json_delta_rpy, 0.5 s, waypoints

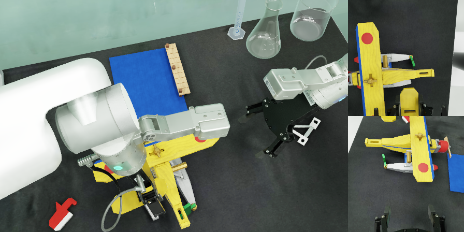R 447 -174 115, -1 70 -71, 99 13 10, 69. L 376 35 151, 2 -21 -98, -99 -12 1, 33. Camera 98 64 821, 51 -12 -85, -23 -97 0

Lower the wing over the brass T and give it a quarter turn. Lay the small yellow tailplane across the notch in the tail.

{"right": {"position": {"x": -2.3, "y": -5.7, "z": -2.1}, "rotation": {"roll": 1.0, "pitch": 5.1, "yaw": -4.8}, "grip": 1.00}, "left": {"position": {"x": -19.2, "y": -48.5, "z": -21.2}, "rotation": {"roll": 7.8, "pitch": 0.9, "yaw": 0.8}, "grip": 0.00}}
